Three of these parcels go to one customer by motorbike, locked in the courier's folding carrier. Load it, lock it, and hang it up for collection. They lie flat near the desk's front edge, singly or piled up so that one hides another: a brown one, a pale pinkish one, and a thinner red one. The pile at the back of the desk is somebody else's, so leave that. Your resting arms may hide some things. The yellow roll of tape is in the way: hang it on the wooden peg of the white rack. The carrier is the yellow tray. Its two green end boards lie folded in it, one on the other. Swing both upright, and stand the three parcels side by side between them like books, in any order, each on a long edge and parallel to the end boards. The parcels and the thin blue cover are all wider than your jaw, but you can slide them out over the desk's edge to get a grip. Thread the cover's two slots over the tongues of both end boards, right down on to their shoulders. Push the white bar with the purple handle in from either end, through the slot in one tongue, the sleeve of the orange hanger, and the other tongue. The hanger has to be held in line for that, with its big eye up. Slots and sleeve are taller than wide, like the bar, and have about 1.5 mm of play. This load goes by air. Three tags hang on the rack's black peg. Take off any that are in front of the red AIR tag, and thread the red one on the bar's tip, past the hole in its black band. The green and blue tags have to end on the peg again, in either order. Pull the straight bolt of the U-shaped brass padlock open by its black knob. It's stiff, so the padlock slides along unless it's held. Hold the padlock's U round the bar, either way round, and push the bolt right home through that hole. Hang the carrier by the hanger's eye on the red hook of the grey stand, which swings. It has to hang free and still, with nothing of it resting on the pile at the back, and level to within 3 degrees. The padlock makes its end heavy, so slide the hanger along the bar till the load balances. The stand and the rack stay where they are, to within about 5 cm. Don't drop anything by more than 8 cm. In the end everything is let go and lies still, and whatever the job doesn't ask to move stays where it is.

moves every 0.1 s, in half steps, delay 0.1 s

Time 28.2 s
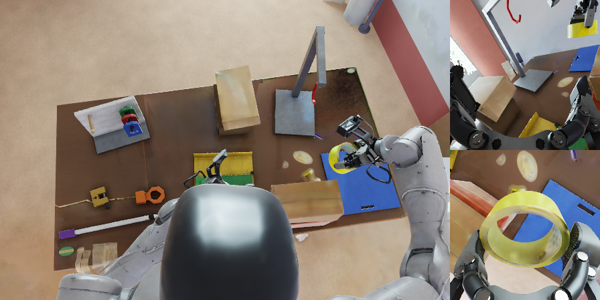C569 R596763346459589519575521563102e622709255 L518748331576475560565542437121e421750231

R454478503502492509490
R451480503502494509490e502484509
R439478500499494511490e502482512
R432472501499490511490
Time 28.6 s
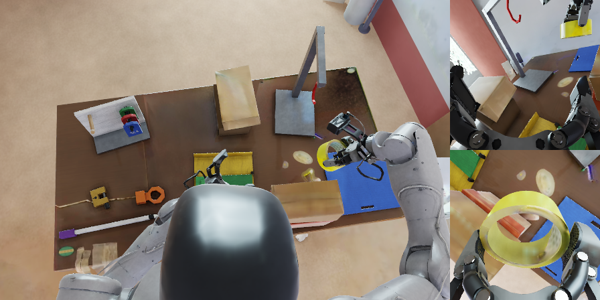C569 R585759346451585517570527566102e621708257 L518748331576475560565542437121e421750231

R456480502501492507490
R450484501501494507490
R438482498497494510490
R422480498497490512490e493488521
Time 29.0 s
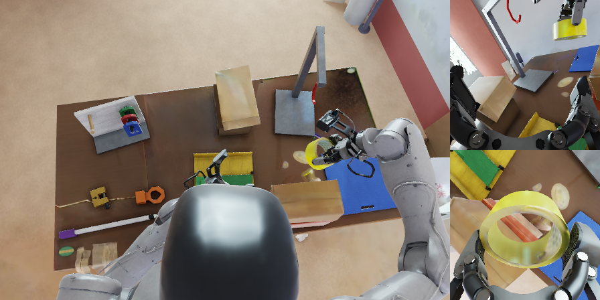C569 R574755346445582514565532569102e620707260 L518748331576475560565542437121e421750231

R449486500501494507490e498480514
R453486499499496506490
R441482496496494508490
R425482496497490510490
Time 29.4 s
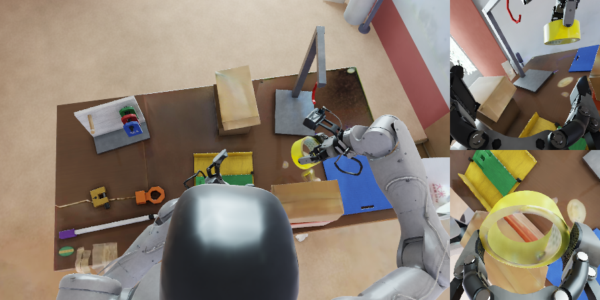C569 R561752345438578509559538571102e618705263 L518748331576475560565542437121e421750231

R448486498499494506490
R448486498499494508490e492488516
R435482498497494510490e489488521
R431484496496492508490
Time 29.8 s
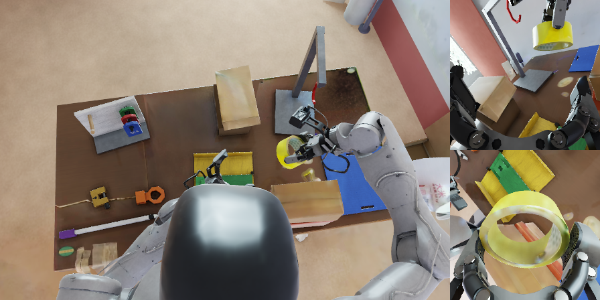C569 R551750344434575505554543572102e616705266 L518748331576475560565542437121e421750231

R449486497499494508490
R458488498499496506490
R460490498499496506490
R459488497499496506490
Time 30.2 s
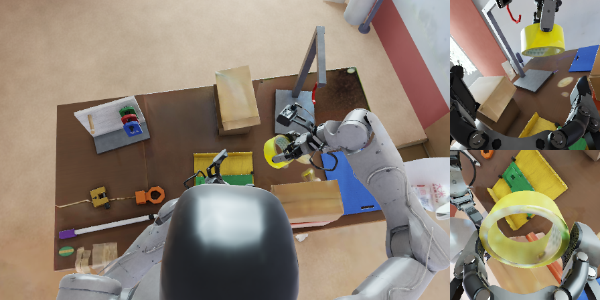C569 R541748344431572502550546573102e614705270 L518748331576475560565542437121e421750231

R469490499499496506490e494484512
R473492498e497482512
R483494501498498501490
R483492501
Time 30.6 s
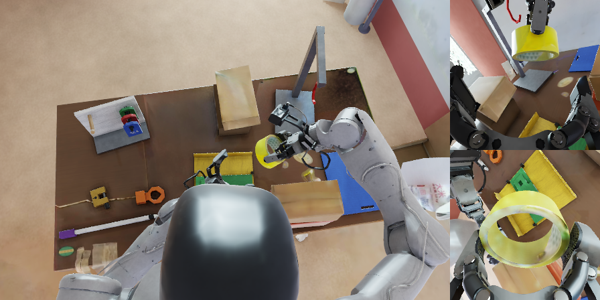C569 R535747343428570499546549574102e612704272 L518748331576475560565542437121e421750231

R483494501
R483494501500498503490
R482494499
R487494500e501486504
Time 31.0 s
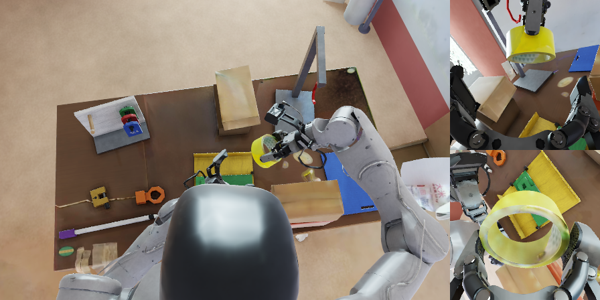C569 R532746343428569498545550574102e611703273 L518748331576475560565542437121e421750231

R494496499e504486502
hold
R501496502
R498496501
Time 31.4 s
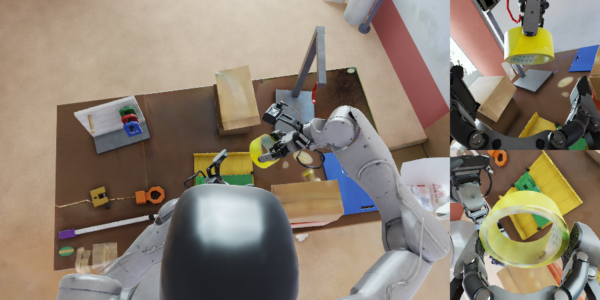C569 R531746343427569497545550574102e611702274 L518748331576475560565542437121e421750231

R498496501
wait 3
L525502519
L547504537
L546500535
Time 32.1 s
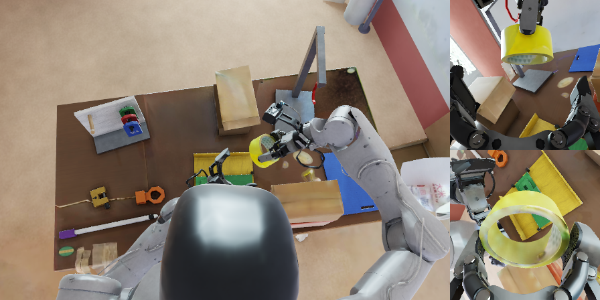C569 R531746343427569498545550574102e611702274 L521748333576475560564542436121e423750233

L539498533499498498500
L538498531
L535494528
L522496518
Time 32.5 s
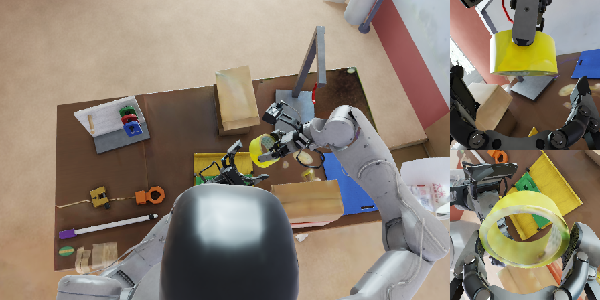C569 R531746343427569498545550574102e611702274 L529748339575475561565541436121e431752240

L518496516
L517496515
L516494513
L513496513
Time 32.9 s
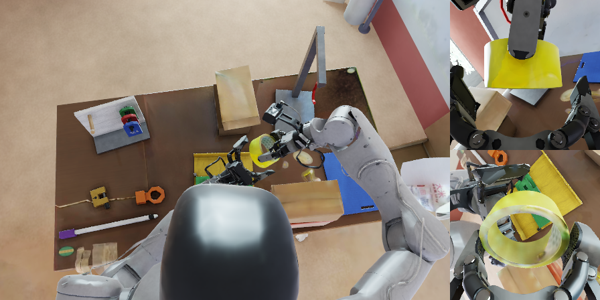C569 R531746343427569498545550574102e611702274 L533747342575475561565541436121e435752243

L511496511
L510496510
L510496510
L510496510
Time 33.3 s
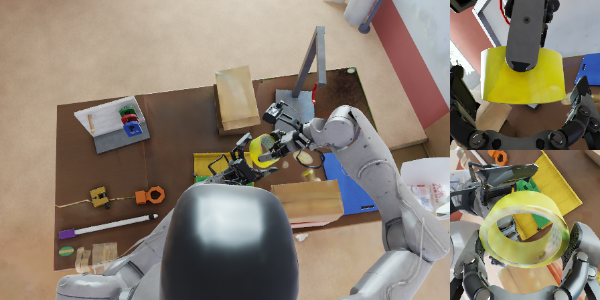C569 R531746343427569498545550574102e611702274 L535746344575475561565541436121e437752245

L507498505
hold
hold
hold
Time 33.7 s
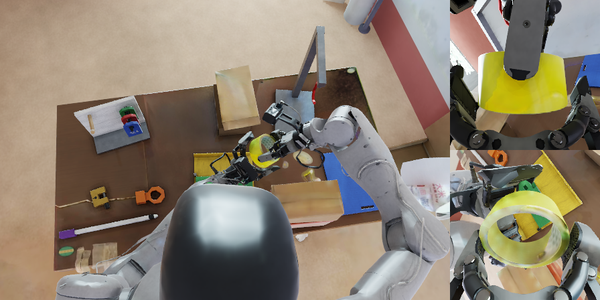C569 R531746343427569498545550574102e611702274 L536746345575475561565541437121e438751246

hold
L498500501500500500460
L498500501500500500460
L500500500500500500460
L500500500500500500460
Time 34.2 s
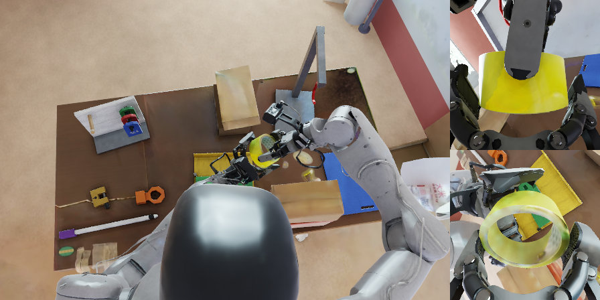C569 R531746343427569498545550574102e611702274 L536746345575475561565541437113e438751246

L500500500500500500460
hold
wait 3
L500500500500500500514
L500500500500500500508
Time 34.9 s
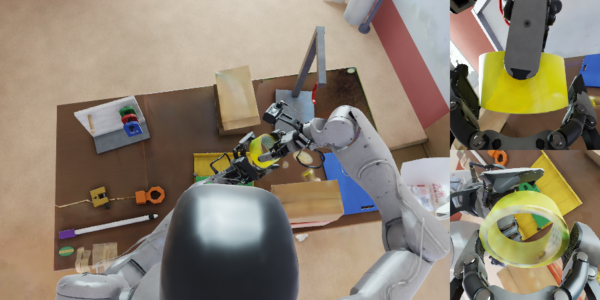C569 R531746343427569498545550574102e611702274 L536746345575475561565541437113e438751246

L500500500500500500506
hold
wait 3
L496504501505504496500
L493508501511506491500
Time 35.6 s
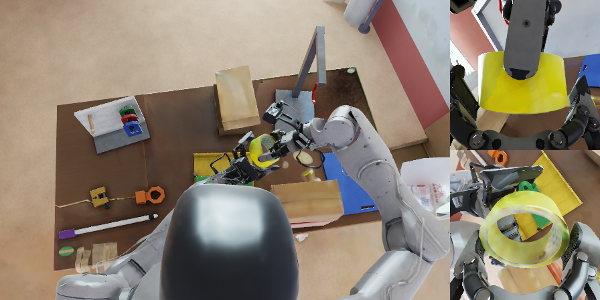C569 R531746343427569498545550574102e611702274 L537746345576473559565541436119e438751247

L490514503509504493500
L491514502507506492500
L493510501510506490500
L492512503510506490500
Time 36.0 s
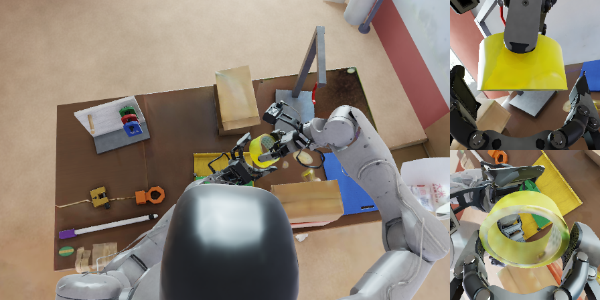C569 R531746343427569498545550574102e611702274 L535748345576464554565542437119e438751250

L497508502503504495500
L498502504
hold
hold
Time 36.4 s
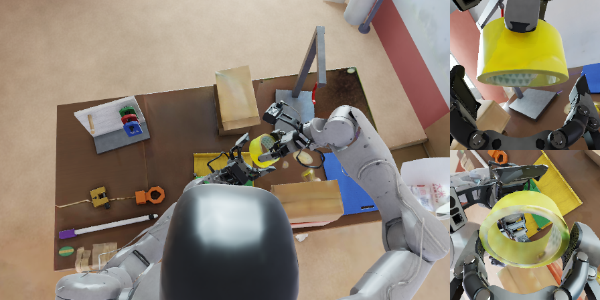C569 R531746343427569498545550574102e611702274 L534749345576461552565541436119e439750252

L500498500500500500460
L500498500500500500460
L500498500500500500460
L500500500500500500460
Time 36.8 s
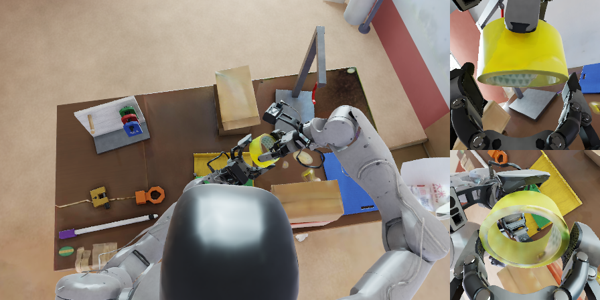C569 R531746343427569498545550574102e611702274 L534749345576461552565541436102e439750252

L500500500500500500460
L500500500500500500460
hold
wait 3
R500500500501500502518
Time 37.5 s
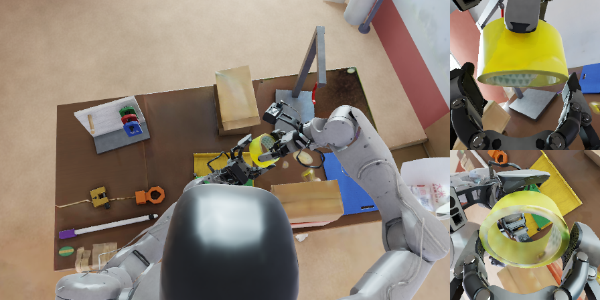C569 R531746343427569498545550574102e611702274 L534749345576461552565541436102e439750252

R500500500501500502518
R500500500500500500516
R503500500
hold
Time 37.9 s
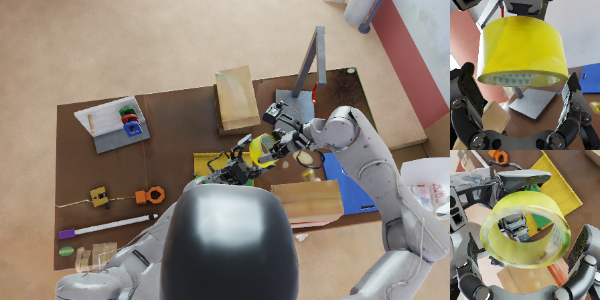C569 R531746343427568498545550574119e611702274 L534749345576461552565541436102e439750252

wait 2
R524480504
R545458505
R547456508
R533470507
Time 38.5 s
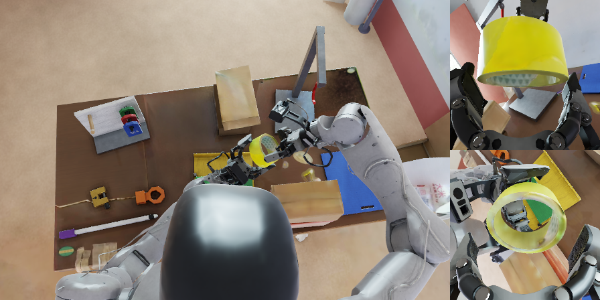C569 R536741343427568497544550574119e613700273 L534749345576461552565541436102e439750252

R521482504
R512488503e506478498 L474508487499498498490
R508492504e507476499 L449518474497496500490
R510498503 L448526473
